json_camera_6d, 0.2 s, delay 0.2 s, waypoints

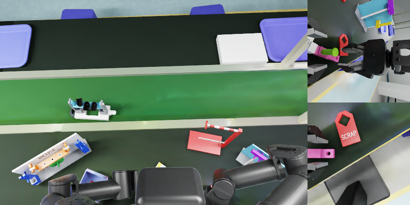R 231 456 1110, 1 37 93, -50 81 -32, 40. L 143 420 1117, 92 27 29, -17 92 -34, 54. Camera 1252, -2 -38 -92
{"right": {"position": [0.231, 0.456, 1.110], "rotation": [0.867, 0.460, -0.194, -0.499, 0.806, -0.320], "gripper": 0.040}, "left": {"position": [0.143, 0.420, 1.117], "rotation": [0.359, -0.266, -0.894, -0.169, 0.924, -0.343], "gripper": 0.054}}

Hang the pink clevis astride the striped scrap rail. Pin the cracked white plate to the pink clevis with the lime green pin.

{"right": {"position": [0.231, 0.465, 1.129], "rotation": [0.866, 0.460, -0.195, -0.500, 0.803, -0.325], "gripper": 0.042}, "left": {"position": [0.163, 0.427, 1.122], "rotation": [0.361, -0.270, -0.893, -0.169, 0.922, -0.347], "gripper": 0.036}}
